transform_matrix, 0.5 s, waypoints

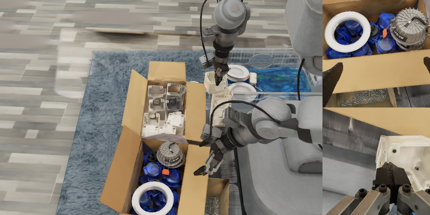R 221 -132 241, 0 -2 -100, 32 -95 1, 3. L 296 217 245, 55 -8 -83, -15 -99 -1, 100. Camera 352 844 1160, 5 -68 -74, -100 -7 -1
right matrix: 0.949 0.315 -0.001 0.221 0.315 -0.949 -0.016 -0.132 -0.006 0.015 -1.000 0.241; gripper: 0.003
left matrix: 0.820 -0.146 0.553 0.296 -0.124 -0.989 -0.077 0.217 0.559 -0.005 -0.829 0.245; gripper: 0.100

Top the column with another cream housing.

right matrix: 0.989 0.150 0.004 0.205 0.150 -0.989 -0.003 -0.127 0.004 0.003 -1.000 0.238; gripper: 0.000
